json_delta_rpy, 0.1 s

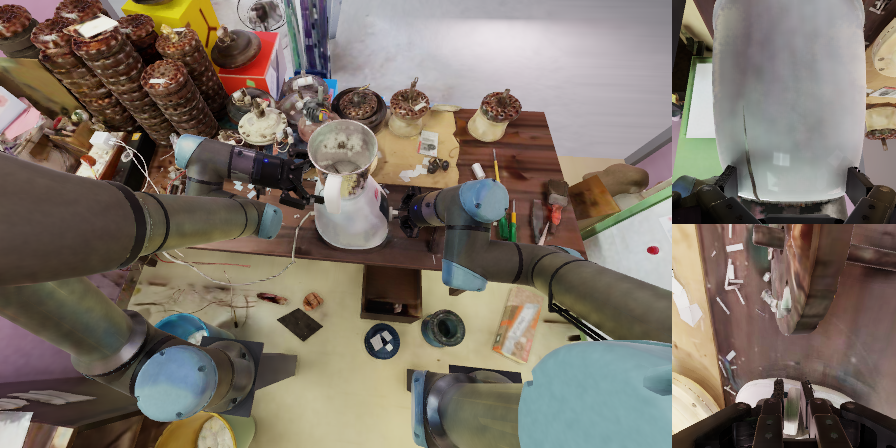R 439 -96 77, 33 34 -88, -93 -2 -36, 17. L 439 94 209, 5 -94 -34, 100 5 0, 88. Camera 77 10 773, 42 8 -91, 10 -99 -4

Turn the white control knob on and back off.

{"right": {"grip": 0.40}}
